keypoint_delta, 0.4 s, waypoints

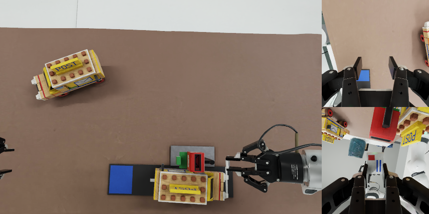R 206 584 -67, -90 43 1, 7 19 -98, 26. L -400 585 -57, 0 100 0, 3 0 100, 52. Camera 878, 2 99 15, 100 -2 0

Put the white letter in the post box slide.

R442510495495485478488469528 L500502500500499495501499504
